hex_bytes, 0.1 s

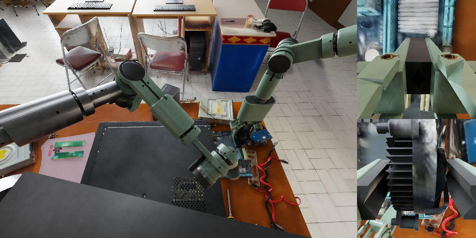R 272 594 391, 0 100 0, 100 0 4, 48. L 230 682 267, 33 91 25, 9 23 -97, 0. Base. Head 12 52. Camera 708, 1 79 61, 100 -1 0

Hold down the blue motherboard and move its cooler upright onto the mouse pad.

81180074A81C80283CF037E28107CB7F67F4808FFF800800800800800
